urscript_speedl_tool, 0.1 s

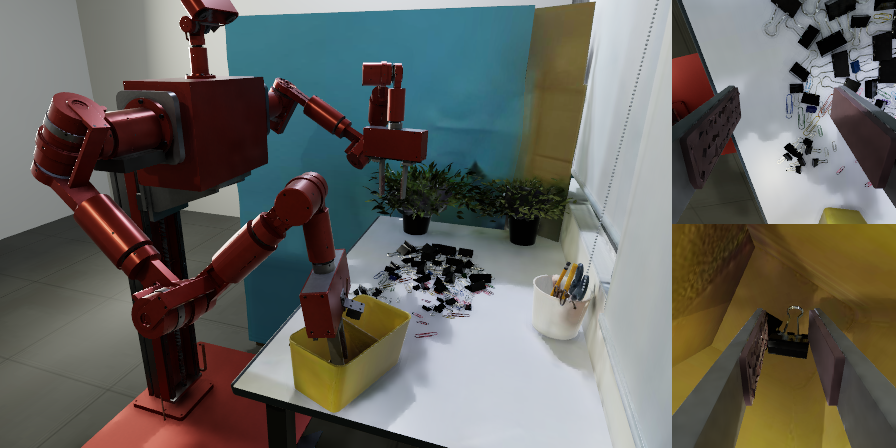R 7 481 647, 15 99 -2, -18 1 -98, 25. L 152 334 1165, 0 100 -1, 85 0 -53, 54. Camera 544, 0 34 94, 100 0 0

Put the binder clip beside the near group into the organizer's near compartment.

speedl(in_tool([0.000, -0.008, -0.005, 0.03, 0.02, -0.01]), a=5) # right
rq_move(150) # right
speedl(in_tool([0.000, 0.000, 0.000, 0.00, 0.00, 0.00]), a=5) # left
rq_move(111) # left
